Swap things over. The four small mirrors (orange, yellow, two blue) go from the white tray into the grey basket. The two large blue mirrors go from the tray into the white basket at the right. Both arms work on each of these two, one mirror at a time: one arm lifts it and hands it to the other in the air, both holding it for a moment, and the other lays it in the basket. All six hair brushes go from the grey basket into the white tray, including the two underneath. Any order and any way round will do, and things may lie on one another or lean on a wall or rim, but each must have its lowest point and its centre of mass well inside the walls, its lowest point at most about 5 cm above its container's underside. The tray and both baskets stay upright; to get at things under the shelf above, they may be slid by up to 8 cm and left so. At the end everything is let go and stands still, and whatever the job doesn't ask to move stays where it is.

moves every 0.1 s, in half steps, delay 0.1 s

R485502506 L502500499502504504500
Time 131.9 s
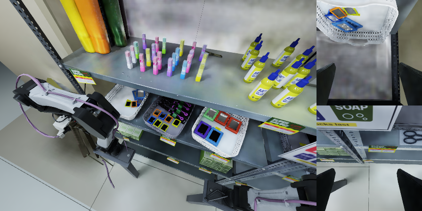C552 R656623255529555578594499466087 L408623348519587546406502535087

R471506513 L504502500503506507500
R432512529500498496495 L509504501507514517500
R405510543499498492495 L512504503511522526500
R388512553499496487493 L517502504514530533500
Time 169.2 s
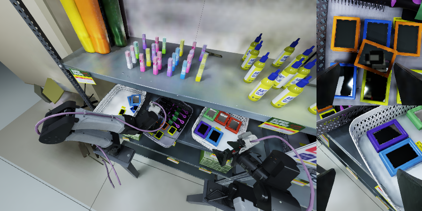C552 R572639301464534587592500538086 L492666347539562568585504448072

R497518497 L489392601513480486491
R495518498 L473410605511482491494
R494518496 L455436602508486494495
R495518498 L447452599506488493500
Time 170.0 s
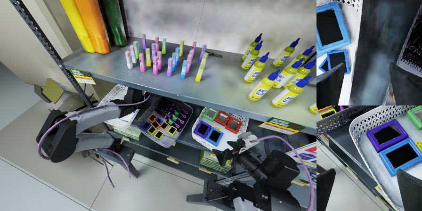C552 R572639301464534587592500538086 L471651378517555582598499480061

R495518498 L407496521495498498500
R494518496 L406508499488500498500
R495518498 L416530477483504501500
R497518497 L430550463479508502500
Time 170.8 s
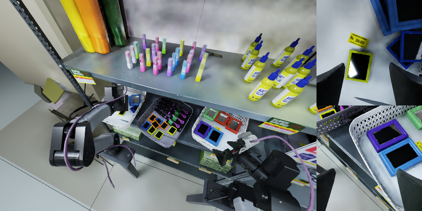C552 R572639301464534587592500538086 L438663376502570572600500497061

R497518497 L497508488496512500500
R495518498 L504502494499512498500
R494518496 L507500497499510498500
R495518498 L507498497499508498500
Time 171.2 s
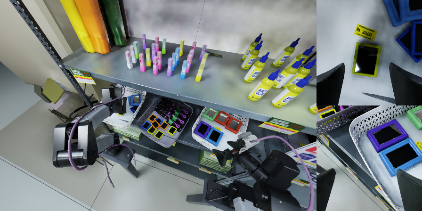C552 R572639301464534587592500538086 L436665374503572570600501495061

R497518497 L507498497501508497500
R497518497 L508498499501508497500
R495518498 L508498499501508497500
R494518496 L508496499501506497500
R497518497 L506496499501506497500
R497518497 L506496499501506497500
R495518498 L506496499501506497500
R495518498 L506496499501506497500
R497518497 L506496499501506497500
R497518497 L506496499
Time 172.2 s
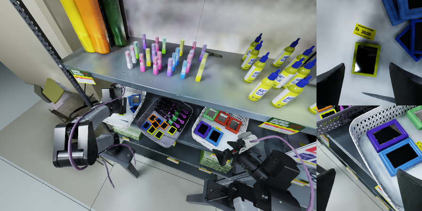C552 R572639301464534587592500538086 L436665374504572570600501494061

R495518498 L504496498
R494518496 L503496501
R495518498 L502496499
R497518497
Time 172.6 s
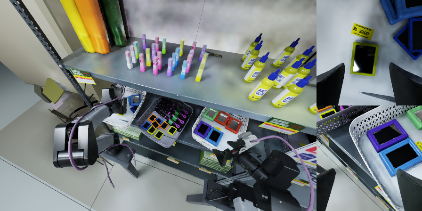C552 R572639301464534587592500538086 L437665373505572569600500492061

R497518497
R495518498
R494518496
R497518497
R497518497
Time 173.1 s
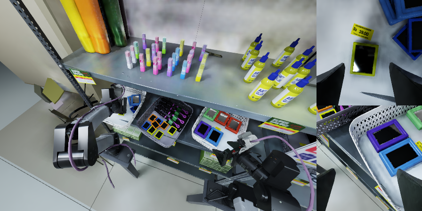C552 R572639301464534587592500538086 L437665373506571570600500492061

R495518498
R494518496
R495518498
R497518497
R497518497 L495496493500504500500
R495518498 L490490487502508499500
R494518496 L484490474504516500500
R497518497 L485494465504524500500
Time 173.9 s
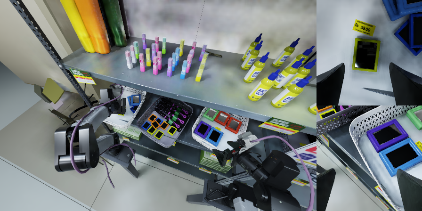C552 R572639301464534587592500538086 L435664371507572569600499491061

R497518497 L495504467503524501500
R495518498 L504508479500522500500
R495518498 L509506490500518500500
R497518497 L506502498500510500500
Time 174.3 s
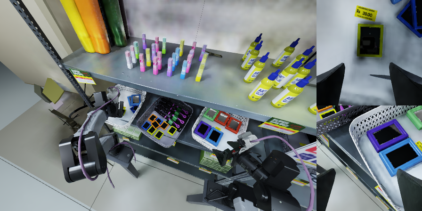C552 R572639301464534587592500538086 L433665366512572569599499483061

R497518497 L504500500502506499500
R495518498
R495518498
R497518497
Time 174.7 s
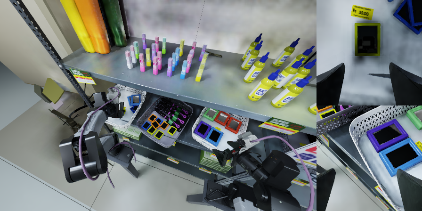C552 R572639301464534587592500538086 L434665366515571568598500480061

R497518497
R495518498
R495518498
R497518497
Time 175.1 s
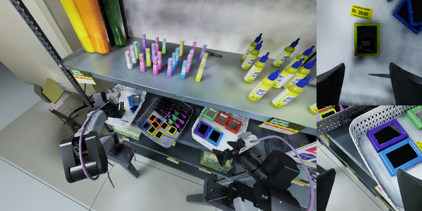C552 R572639301464534587592500538086 L434665366515571569598499479061

R497518497
R497518497
R495518498
R494518496
R495518498
R495518498
R497518497
R497518497
R495518498
R494518496
R497518497
R497518497
R495518498
R495518498
R497518497
R497518497
R495518498
R494518496 L499506503496498502500
R497518497 L500512504494496502500
R497518497 L500526511493496503500
R495518498 L499538513488494503500
R494518496 L501546513486494504500
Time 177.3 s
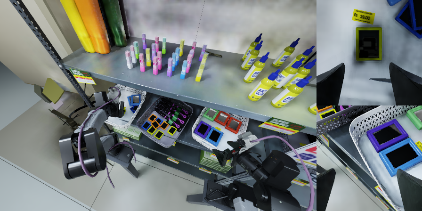C552 R572639301464534587592500538086 L434667368514571569598500479061

R497518497 L502544510488494503500
R497518497 L501530506490494502500
R495518498 L500520504494496502500
R494518496 L502514499494498501500
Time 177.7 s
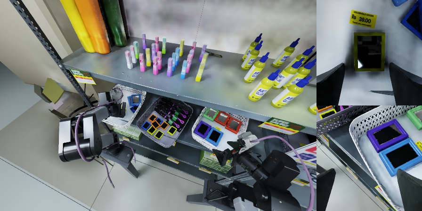C552 R572639301464534587592500538086 L434673370513574565598500480061

R497518497 L503512497496500500500
R497518497 L503512492493500499500
R495518498 L503510492494500501500
R494518496 L505510491494502501500
R495518498 L505510491493500499500
R495518498 L505512491493500499500
R497518497 L505512491493500499500
R497518497 L505510491493500499500
R497518497 L505510491494500501500
R495518498 L505510491494500501500
R494518496 L505512491493500499500
R495518498 L504512489493500499500
R497518497 L505512491493500499500
R497518497 L505512491493500499500
R495518498 L505512491493500499500
R494518496 L505512491493500499500
R497518497 L505512491493500499500
R497518497 L505510491493500499500
R495518498 L505510491494500501500
R495518498 L505510491494500501500
R495518498 L505512491493500499500
R497518497 L504512489493500499500
R497518497 L505512491493500499500
R497518497 L505512491493500499500
R495518498 L505512491493500499500
R494518496 L505510491493500499500
R495518498 L505512491493500499460
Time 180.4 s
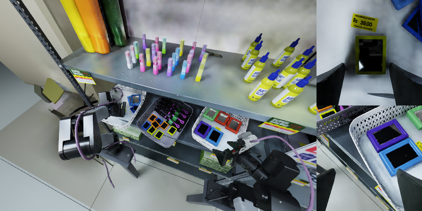C552 R572639301464534587592500538086 L434673371513574566598501480061

R497518497 L505510491494500501460
R497518497 L507512491493500499460
R495518498 L506512489493500499460
R495518498 L506514489493500499460
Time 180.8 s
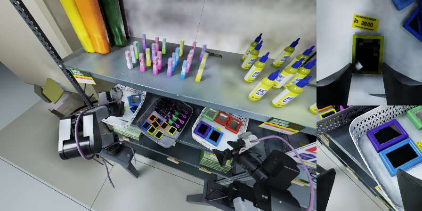C552 R572639301464534587592500538086 L434673372513574566598501480041

R497518497 L506512489493500499460
R497518497 L506514489492500497490
R495518498 L506514489493500499490
R495518498 L506514489493500499490
R497518497 L506514489492500497490
R497518497 L503498488495500498490
R495518498 L502482488499500498490
R495518498 L501460482
R497518497 L497440482
R497518497 L494432496507502501490
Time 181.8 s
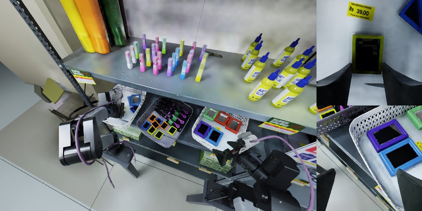C552 R572639301464534587592500538086 L434672366514577562598498480041

R497518497 L492428512514502503490
R495518498 L495446518512502503490
R494518496 L496460517510502502490
R495518498 L498468516507502501490
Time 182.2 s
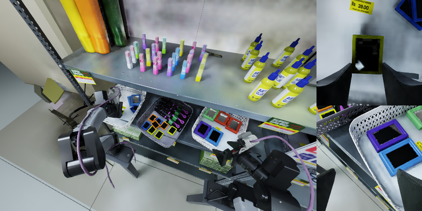C552 R572639301464534587592500538086 L434666365513576563598499481041

R497518497 L498470516507502501490
R497518497 L496470517507502501490
R495518498 L496472517507502501490
R494518496 L496472517507502501490
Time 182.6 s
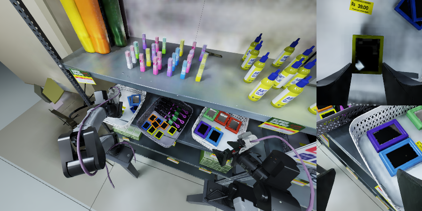C552 R572639301464534587592500538086 L434666365514576563598499480041

R497518497 L498472516507502501490
R497518497 L498472516507502501490
R495518498 L498472516507500501490
R495518498 L498472516507500501490
R497518497 L498472516507500501490
R497518497 L498472516507500501490
R495518498 L498472516507500501490
R494518496 L499478513505500502490
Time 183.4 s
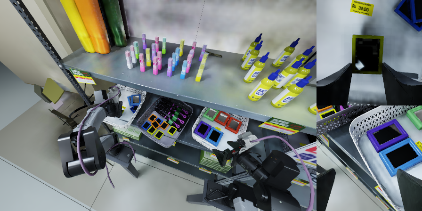C552 R572639301464534587592500538086 L433665365514576564598499480041

R497518497 L499486507
R497518497 L499494503
R495518498
R494518496 L501496502
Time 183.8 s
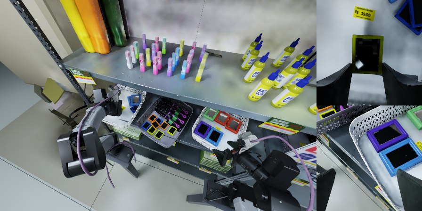C552 R572639301464534587592500538086 L433663366514575565598500480041

R495518498 L499496503
R497518497 L498496501
R497518497 L498496501
R495518498 L501496502
R495518498 L501496502
R497518497 L499496503
R497518497 L499496503
R495518498 L499496503
R495518498 L510494513504502500490
R497518497 L520494522506502498490
R497518497 L544482551514502496490
R495518498 L561476572517502495490
R495518498 L574466581520498491490
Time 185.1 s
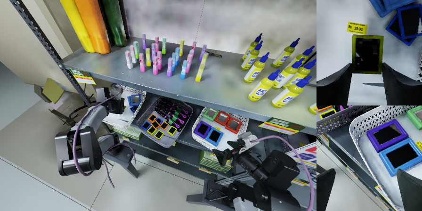C552 R572639301464534587592500538086 L439661372518569570597501475041

R497518497 L574460581520494491490
R497518497 L580454579518492490490
R495518498 L582452578517490493490
R495518498 L588458569517490493490
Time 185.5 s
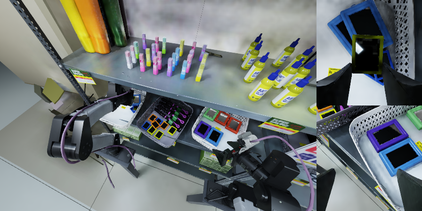C552 R572639301464534587592500538086 L455653386525558577595500469041

R497518497 L593466560515490496490
R497518497 L599482533510490498490
R497518497 L605490516505490502490
R495518498 L597498482502492506490
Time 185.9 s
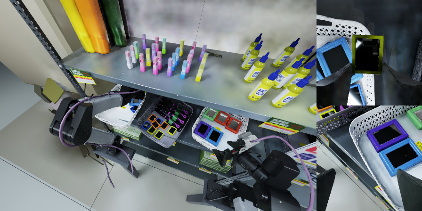C552 R572639301464534587592500538086 L474648394530551580594500465041

R494518496 L590498461501492506490
R495518498 L573504432497494508490
R497518497 L563506418495494509490
R497518497 L547512406491494508490
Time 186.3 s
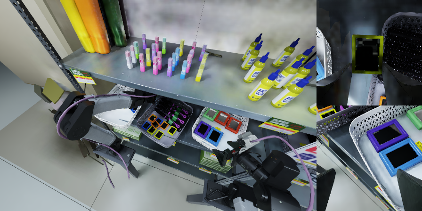C552 R572639301464534587592500538086 L492649384533555577591504459041

R495518498 L538506401491496504490
R494518496 L528506399490496502490
R497518497 L524512394486498502490
R497518497 L517520397483498501490
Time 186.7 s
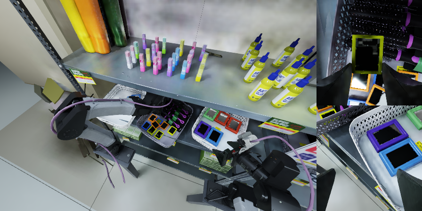C552 R572639301464534587592500538086 L500654363532566568587506452041

R495518498 L515522402482498499490
R494518496 L510520413484496498490
R495518498 L506524419485496500490
R497518497 L506526434487496499490
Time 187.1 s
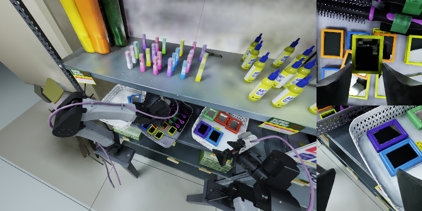C552 R572639301464534587592500538086 L502659345533575557584504446041

R497518497 L505532446489496500490
R497518497 L503542471493494503490
R494518496 L497554488493494505490
R494518496 L494550501498494505490
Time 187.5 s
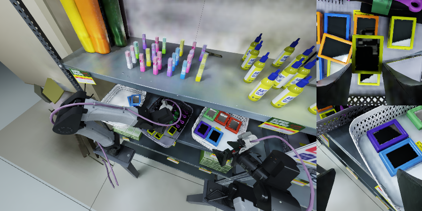C552 R572639301464534587592500538086 L505662337535578552584499445041

R495518498 L485548500499496507490
R495518498 L480538500499498509490
R497518497 L478532499499498509490
R497518497 L478528499499498509490
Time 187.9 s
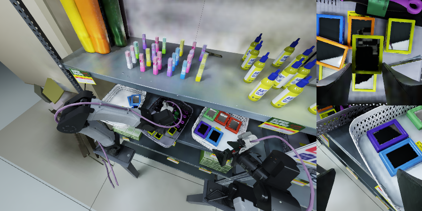C552 R572639301464534587592500538086 L507665337536578551584498446041

R495518498 L478526499499496509490
R494518496 L478526501499496509490
R497518497 L478526501499496509490
R497518497 L478526501499498509490
R495518498 L478524501501496508490
R495518498 L478524501501496508490
R497518497 L478524501501496508490
R497518497 L478524501501496508490
R495518498 L478524501501496508490
R494518496 L479524502501496508490
R495518498 L482520503501498508490
R497518497 L488512503502498506490
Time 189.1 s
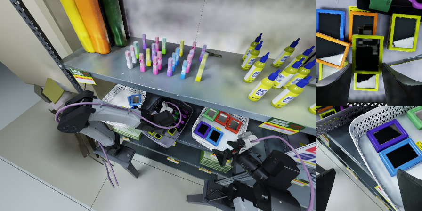C552 R572639301464534587592500538086 L505667336534579551584499446041

R497518497 L491508504
R497518497 L491508504
R495518498 L491508504
R494518496 L491508504
R495518498 L491508504
R495518498 L493506505
R497518497 L497502503
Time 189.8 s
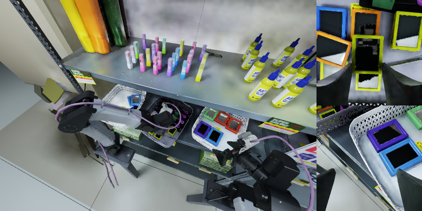C552 R572639301464534587592500538086 L504668336532580551584500446041

R497518497
R497518497
R495518498
R495518498
R495518498
R497518497 L500500500500500500514
R497518497 L500500500500500500511
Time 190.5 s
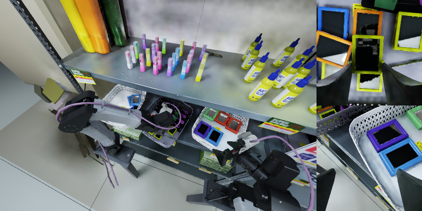C552 R572639301464534587592500538086 L504668337532579552585501447041

R497518497 L500500500500500500510
R495518498
R494518496
R495518498
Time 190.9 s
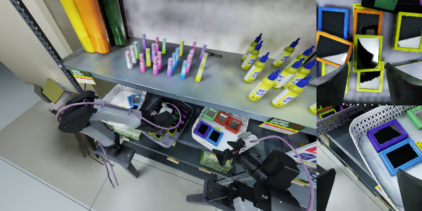C552 R572639301464534587592500538086 L504668337532579552585501447052

R497518497
R497518497
R497518497 L498490494
R495518498 L495482489
R494518496 L493462499501500497493
R495518498 L500438511504502489493
R495518498 L513424551507506480477
R495518498 L522422586509510476481
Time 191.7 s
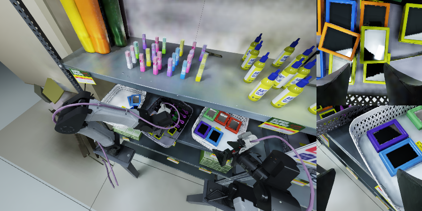C552 R572639301464534587592500538086 L500666337530580552585502447041

R497518497 L520426613513516475472
R497518497 L518430617514526477482
R497518497 L506436615517532478482
R495518498 L499438609519536479492
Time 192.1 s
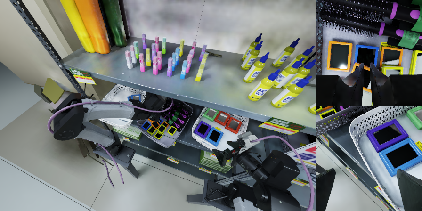C552 R572639301464534587592500538086 L500658357539572558586494449004

R495518498 L480444600520536481500
R497518497 L464452594519538483500
R497518497 L444464578515536489500
R495518498 L434472565513536494500
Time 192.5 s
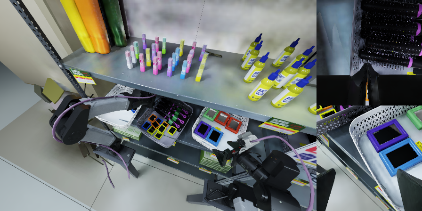C552 R572639301464534587592500538086 L492652377548562562583492444000

R495518498 L424482550510534502500
R497518497 L418482542509532507500
R497518497 L430496526507532510500
R497518497 L444510517507532510500
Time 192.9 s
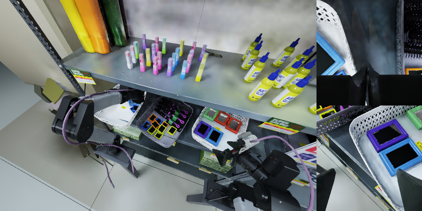C552 R572639301464534587592500538086 L474655385549565558580494440000

R495518498 L471534499503530512500
R495518498 L489550490500528511500
R495518498 L503548481499524507500
R497518497 L505542481497518503500
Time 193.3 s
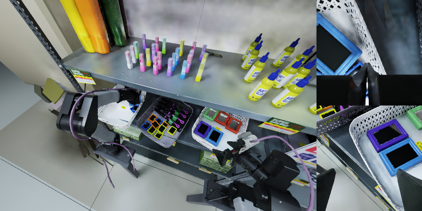C552 R572639301464534587592500538086 L467662385548570553574499433000

R497518497 L506518489500514500500
R497518497 L508502494503512497500
R495518498 L509496496502510495500
R495518498 L509496496502508495500
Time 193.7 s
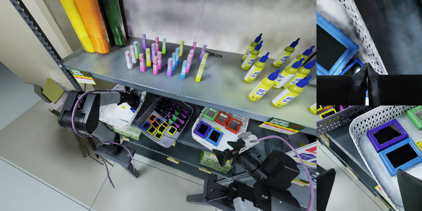C552 R572639301464534587592500538086 L466666384548572550572500431000

R495518498 L509496496500508496500
R497518497 L509496496500508496500
R497518497 L509496496500508496500
R497518497 L509496496500508496500
R495518498 L509496496500508496500
R494518496 L507496497500508496500
R495518498 L507496497500506496500
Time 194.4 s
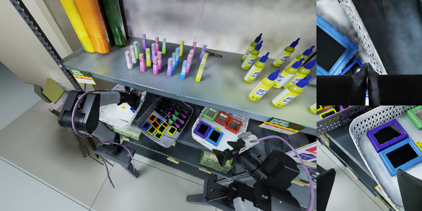C552 R572639301464534587592500538086 L467666384549571550571501429000

R497518497 L506496498
R497518497 L504498498
R495518498
R495518498
R497518497
R497518497
R495518498
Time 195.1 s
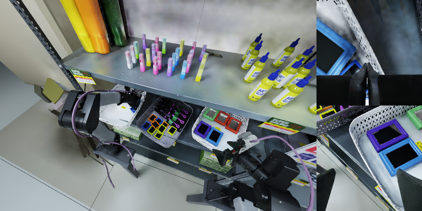C552 R572639301464534587592500538086 L467666384551571549570500428000

R495518498
R497518497
R497518497
R495518498
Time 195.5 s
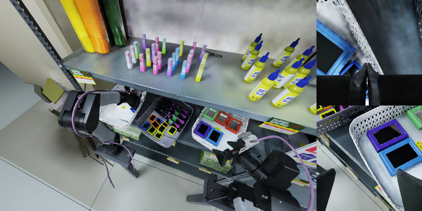C552 R572639301464534587592500538086 L467666383551571549569499428000

R495518498
R497518497
R497518497
R497518497
R495518498
R494518496 L498508501499500503500
R495518498 L498516501499498507500
R497518497 L499530503495498509500
R497518497 L499540503494498511500
R497518497 L497536503496498511500
R495518498 L499526503498500510500
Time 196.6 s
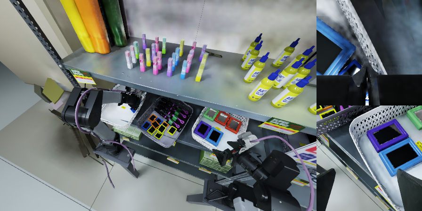C552 R572639301464534587592500538086 L467671384549574546570498429000

R494518496 L500514500498500505500
R495518498 L501512497
R497518497 L501512497
R497518497 L501512497
R497518497 L501512497
R495518498 L501512497
R494518496 L501512497
R495518498 L501512497
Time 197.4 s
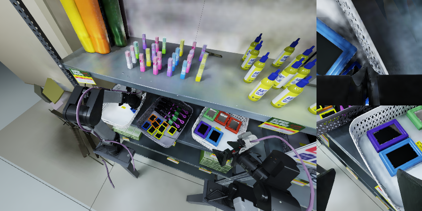C552 R572639301464534587592500538086 L467671384549574547570499428000

R495518498 L501512497
R497518497 L501512497
R497518497 L501512497
R497518497 L501512497
R495518498 L501512497
R495518498 L501512497
R495518498 L501512497
R497518497 L501512497
R497518497 L501512497
R497518497 L501512497
R495518498 L501512497
R494518496 L501512497
R495518498 L500512496
R497518497 L500512496
R497518497 L500512496
R495518498 L500512496
R494518496 L500512496
R497518497 L500512496
R497518497 L500512496
R495518498 L497506497500500500500
R495518498 L491500499502500499500
R497518497 L481502497503500497500
R497518497 L472504497
R497518497 L463508496505500496500
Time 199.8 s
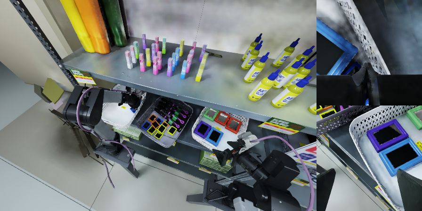C552 R572639301464534587592500538086 L466671384550573547569499428000

R495518498 L460510493506500498500
R494518496 L467512490
R495518498 L474512490
R497518497 L478512490
